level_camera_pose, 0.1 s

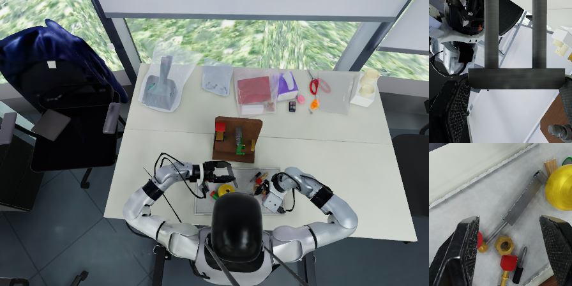R 168 928 198, -42 89 -20, -82 -28 50, 47. L 49 832 269, 97 24 8, -19 46 87, 64. Camera 1038, -1 91 41, 100 1 0
R542732299458589480418472550047 L512708317597524508481546587064

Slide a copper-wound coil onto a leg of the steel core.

R545736298466594496408468524046 L512708317597524508481546587050
